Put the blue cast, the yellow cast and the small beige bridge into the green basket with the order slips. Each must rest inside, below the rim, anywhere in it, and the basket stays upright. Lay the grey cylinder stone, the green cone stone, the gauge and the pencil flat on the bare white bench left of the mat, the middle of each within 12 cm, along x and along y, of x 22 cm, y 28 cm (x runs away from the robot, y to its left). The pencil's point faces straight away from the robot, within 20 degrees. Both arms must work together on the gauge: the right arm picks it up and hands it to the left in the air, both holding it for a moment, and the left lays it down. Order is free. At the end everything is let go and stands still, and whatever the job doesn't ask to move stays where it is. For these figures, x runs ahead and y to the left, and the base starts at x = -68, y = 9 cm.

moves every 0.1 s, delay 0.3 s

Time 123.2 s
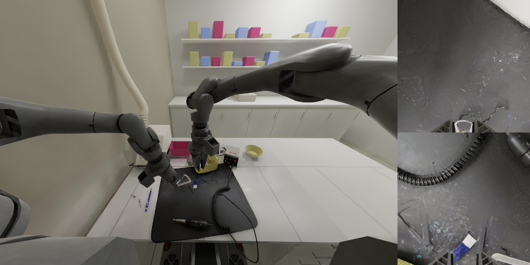C530 R500611353500600499420500441020e570512325 L466639345515598514435499576015e392508300 E500530

R502501500
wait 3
L498502502499497499490e499500499
L489507510499487498490e497499496
L475512521499474496490e495498492
L456514535500463496490e492497488
L434516543501455498490e491497486
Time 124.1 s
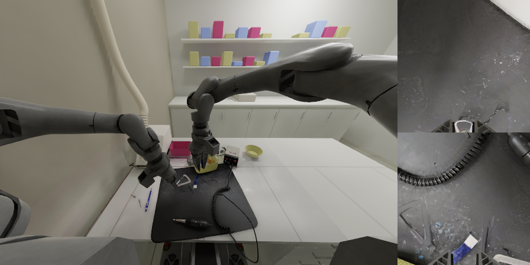C530 R501611353500600499419500441020e570512325 L464641345515598513429502571015e391508299 E500530

L416517540502453501490e491498485
L408516531502455504490e491499485
L418511519502463505490e493500488
L445506509502477504490e495500491
L477499507502491501490e498499495
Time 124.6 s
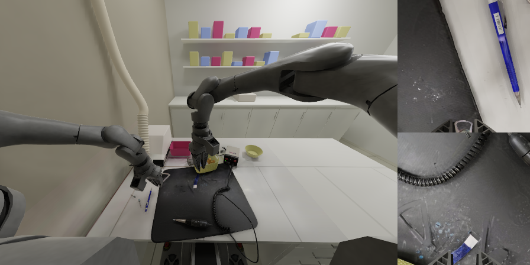C530 R501611353500600499419500441020e570512325 L430653357503598518400502503015e388508294 E500530

L495497505
L501497503
L501498501
hold
hold
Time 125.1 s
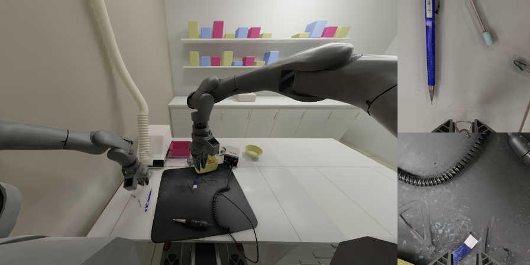C530 R501611353500600499419500441020e570512325 L416654359496598520401499483015e386508292 E500530

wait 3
L501510502
L502520505
L499516506
L499509504e508500512
L499503504500500501514e505498507
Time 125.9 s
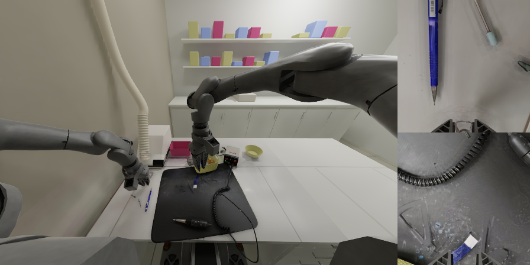C530 R501611353500600499419500441020e570512325 L416656360497598520401500483015e387508293 E500530

L499499504500500501513
L499499503500500500512
hold
hold
hold
